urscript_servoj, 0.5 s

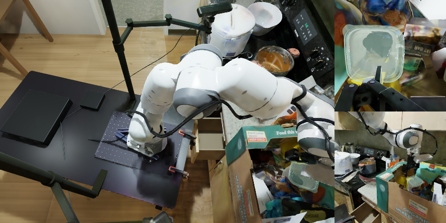R joints -6 16 2 -104 0 121 -84, 635 -37 706, 3 0 -100, -99 17 -3, 88. Camera 161 -354 1513, -12 47 -88, 97 24 0
servoj([-0.0984, 0.2759, 0.0417, -1.8142, -0.0069, 2.1204, -1.4702])
rq_move(0)

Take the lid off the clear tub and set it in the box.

servoj([-0.0873, 0.3683, 0.0349, -1.7222, -0.0194, 2.0910, -1.4171])
